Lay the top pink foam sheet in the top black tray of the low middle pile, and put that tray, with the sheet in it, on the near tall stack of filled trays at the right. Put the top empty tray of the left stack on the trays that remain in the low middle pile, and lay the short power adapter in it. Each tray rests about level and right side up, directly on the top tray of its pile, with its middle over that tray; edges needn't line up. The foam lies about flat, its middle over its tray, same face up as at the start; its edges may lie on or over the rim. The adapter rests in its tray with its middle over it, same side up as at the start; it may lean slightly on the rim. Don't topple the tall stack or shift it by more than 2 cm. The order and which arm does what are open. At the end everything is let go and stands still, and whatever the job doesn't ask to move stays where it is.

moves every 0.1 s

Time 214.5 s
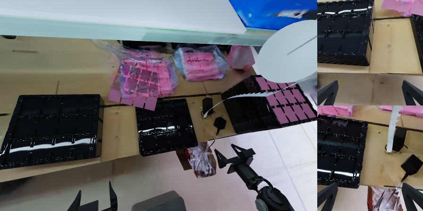C566 R605629253488562577596488524089e633599104 L467629219475562574597515520089e506599073 E500547

R499500495499496499500 L501502501501503503500 B500500501
R500503489497492498500 L502504504502505506500
R502503484495488496494 L501506505503508510500
R506506479494487495494 L501510505503510512500
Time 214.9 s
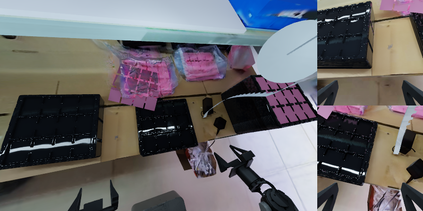C566 R603628249479564574592487538085e641598104 L468630221475559577596525513089e502598072 E500547

R507506477493485494491 L501510505504511514500
R505505476493484494495 L499511506504511515500
R504505477494483494492 L501511506504511515500
R506504477494484493495 L501511507504511514500
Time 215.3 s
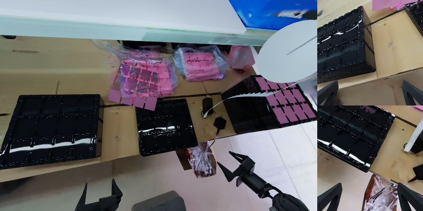C566 R603629241469570564581485556077e657594104 L469635221475554580591542500089e493596070 E500547

R506505477494484493492 L500509508504511514500
R505504477494483494495 L499509508504511515500
R506504478494483494493 L499509508504511515500
R506503478494483493495 L500509508504512515500
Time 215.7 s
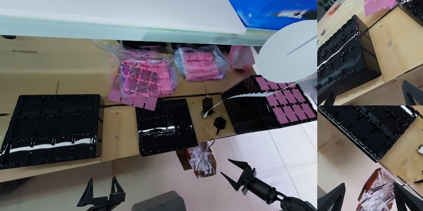C566 R604631231459578548561484578066e676585108 L471640224478548585577562485089e484594071 E500547

R506503479494483493492 L500509508504512515500
R505502480495484494495 L499509508504511515500
R506502481495484494493 L499508508504510514500
R504500482495483494495 L500509508504511514500
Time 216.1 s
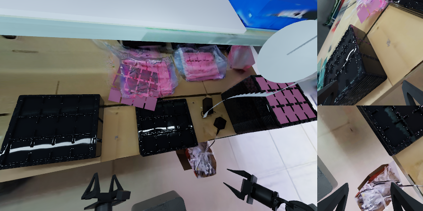C566 R605634220456584531539487591057e688576113 L471645226482543588559576475089e477591073 E500547

R505499483495483494492 L500509508504511514500
R506499483495484494495 L499509508504511515500
R505500484496484494493 L499508508505511515500
R504500483496483495495 L500509508504511514500
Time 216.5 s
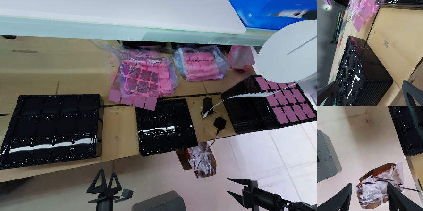C566 R606634212456589516517491598049e695569119 L472649228487539591540586469089e472589076 E500547

R504500483495483495492 L499509508504511514500
R505500484495484494495 L500508509504511514500
R504499487496485495493 L499508509504510514500
R503498487497485495500 L499507509504510513500
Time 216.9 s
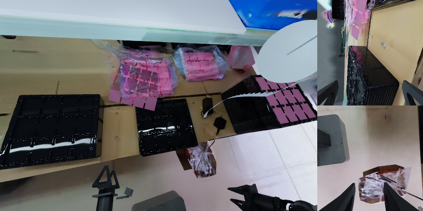C566 R607635202461592498490498599038e699562125 L473654230494536593513593465089e468587081 E500547

R503499489497487496495 L500506508503509511500
R503499491497490497500 L498505507502507509500
R504499499499495498500 L498501506502503505500
R505499502 L498499503
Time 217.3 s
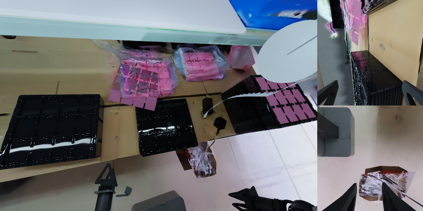C566 R607635199465593491477501597035e700560128 L473656232498535594501594465089e467586085 E500547

R504500503 L499499501
R504501501 L500499501
R504501501 L500499502
R504501501 L500499502
R504501501
R504501501
R503501501
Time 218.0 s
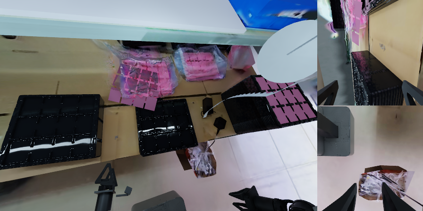C566 R608635199465593491477501597035e700560128 L473656232498535594501594465089e467586085 E500547

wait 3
B505501498
B510502496
B515502495
B518503495
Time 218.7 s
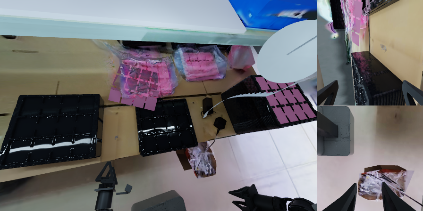C566 R608635201465593491478501597035e700560129 L473656234498535594500594465089e466586087 E500547

B519504494
B519504493
B519504493
B519504493
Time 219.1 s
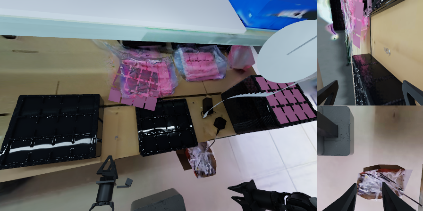C566 R608635205465593492479501598035e699560132 L474656240500535594500594465089e464586093 E500547

B519505494
B519505494
B519505494
B519504493
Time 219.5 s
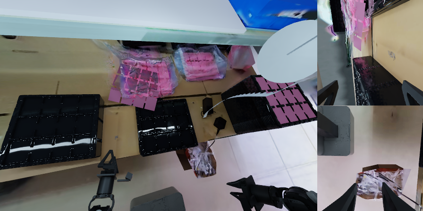C566 R607635209465593492480501598035e697560135 L474656246501535594499594465089e462586099 E500547

B519504493
B520504493
B520504494
B520505494
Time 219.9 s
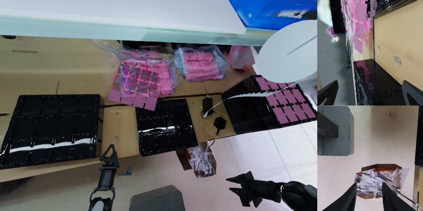C566 R607635213465593493482501598035e696560138 L474656252502535594499594465089e461586105 E500547

B519505494
B519505493
B519505493
B519504494
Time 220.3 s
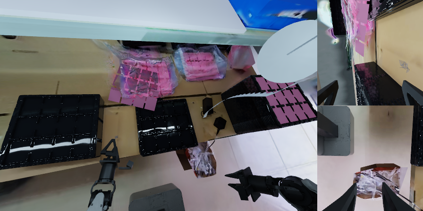C566 R607635217465593493483501599035e695560140 L474656257503535594498594465089e459586111 E500547

B519504494
B519504494
B519504494
B519505493
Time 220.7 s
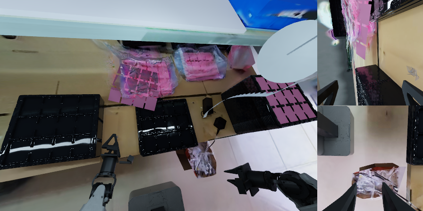C566 R607635221465593494484501599035e694560144 L475656264505535594498594465089e457586118 E500547

B520505493
B520505493
B520504493
B519504494
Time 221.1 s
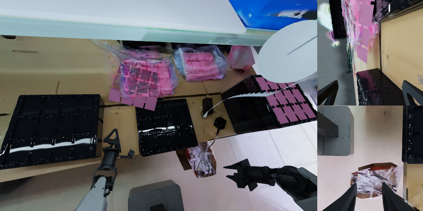C566 R607635225465593494486501599035e693560146 L475656269506535594497594465089e456586123 E500547

B519504494
B519504494
B519505494
B519505493
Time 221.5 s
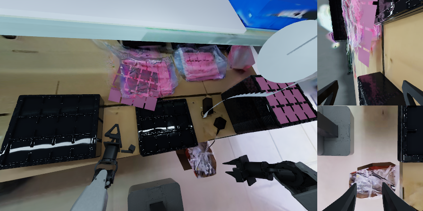C566 R607635230465593495487501599035e691560150 L476656276507535593497594465089e454586130 E500547

B519505493
B519505493
B519504494
B519504494
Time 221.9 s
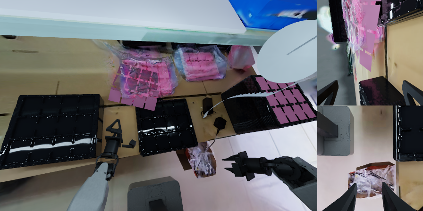C566 R607635234465593495489501599035e690560152 L476656282509535593496594465089e453586136 E500547

B519504494
B519504493
B519505493
B519505493
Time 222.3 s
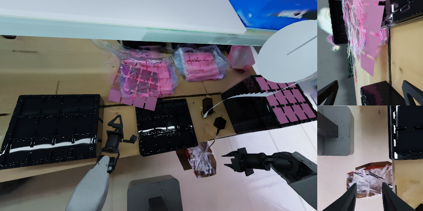C566 R607635238465593496490501599035e689560155 L477656288510535593496594465089e452586143 E500547

B519505494
B519505494
B519504494
B519504494
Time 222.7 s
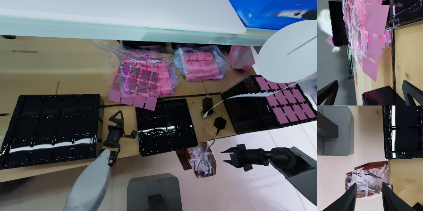C566 R607635242465593496491501600035e688560158 L478656293511535593495594465089e451586149 E500547

B519504493
B520504493
B520504493
B520505494
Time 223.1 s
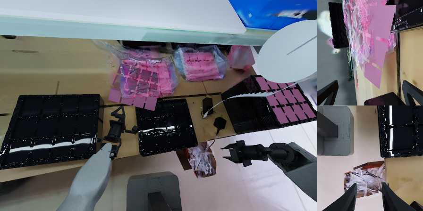C566 R607635246465593496493501600035e687560161 L479656299512535593495594466089e450586154 E500547

B519505494
B519505494
B519504494
B519504493
